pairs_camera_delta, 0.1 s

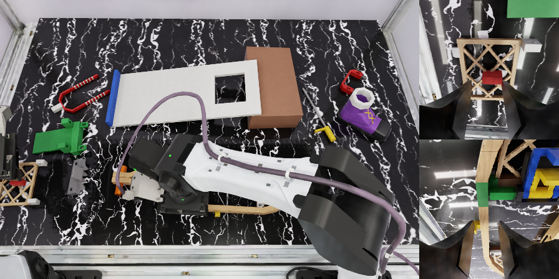R -20 144 696, -4 44 90, 5 -90 44, 31. L -463 81 711, -6 17 98, 100 -3 7, 38. Camera 724, 1 -45 -89

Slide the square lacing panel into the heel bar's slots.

R: position x=+8 y=+10 z=+13 rotation rx=-0.9 ry=+1.7 rz=+0.2 grip=-1 | L: position x=+7 y=+12 z=+16 rotation rx=-1.0 ry=+2.1 rz=-0.5 grip=+1
